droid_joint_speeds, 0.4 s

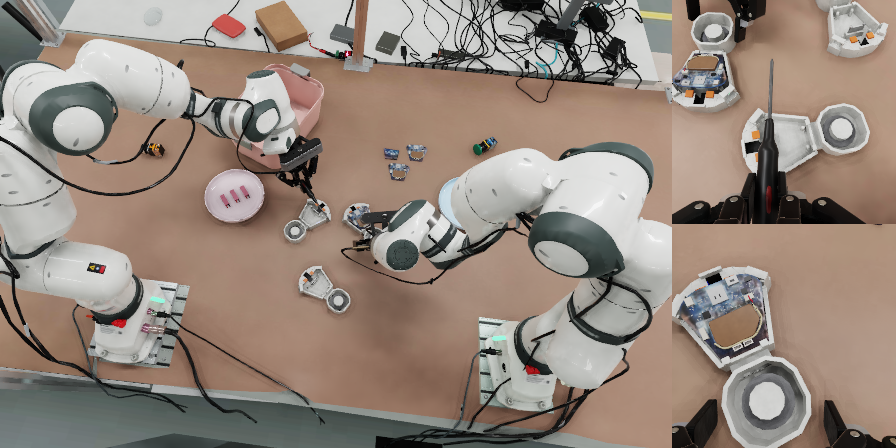R joints 57 20 0 -141 -91 161 132, 266 -120 13, 44 9 -89, 20 -98 0, 86. L joints -2 28 -37 -120 -15 136 112, 383 106 97, -34 -31 -89, -67 75 -1, 21. Camera -184 -28 1122, 41 3 -91, 10 -99 2

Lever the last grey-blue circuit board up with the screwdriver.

[-0.14, -0.23, 0.05, -0.09, 0.74, 0.12, -0.99, 0.03, 0.35, -0.55, -0.34, -0.77, -0.97, 0.09, 0.76, 1.00]
